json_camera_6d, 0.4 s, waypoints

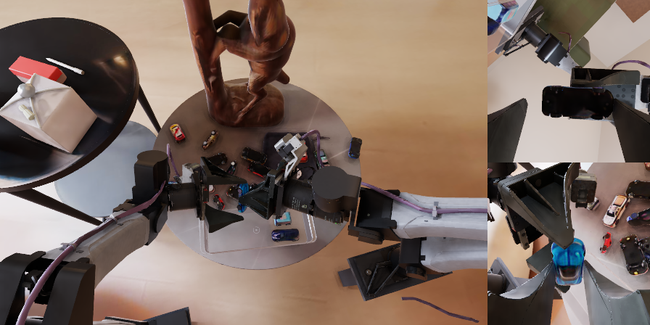R 8 68 609, -87 -25 42, 49 -36 80, 28. L -12 79 620, 95 -6 32, 7 -92 -39, 87. Camera 738, 0 -43 -90
{"right": {"position": [0.008, 0.068, 0.609], "rotation": [0.047, -0.901, -0.430, 0.486, -0.356, 0.798], "gripper": 0.028}, "left": {"position": [-0.012, 0.079, 0.620], "rotation": [-0.318, -0.387, 0.866, 0.068, -0.920, -0.386], "gripper": 0.087}}

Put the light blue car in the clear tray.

{"right": {"position": [0.026, 0.079, 0.615], "rotation": [-0.122, -0.973, -0.198, 0.668, -0.228, 0.708], "gripper": 0.000}, "left": {"position": [-0.122, 0.126, 0.579], "rotation": [-0.564, -0.369, 0.739, 0.289, -0.926, -0.242], "gripper": 0.087}}
